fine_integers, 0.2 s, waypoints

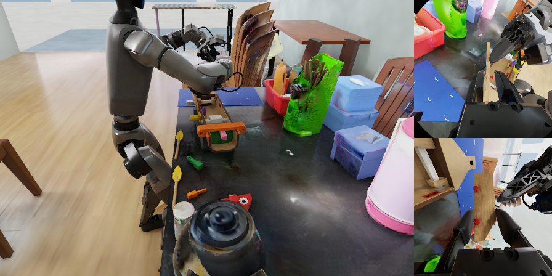R 316 4 185, 33 81 -49, 13 48 87, 38. L 314 52 202, 10 -84 -53, -89 -32 33, 18. Camera -124 -886 519, 33 78 -54, 92 -39 0
31600,359,18528,4150,25024,14410,3766,31412,5156,20168,19307,-11175,7384,1836

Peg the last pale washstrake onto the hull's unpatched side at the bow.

31609,648,19211,3982,24865,14581,0,31560,4429,19578,19364,-11234,7398,1852
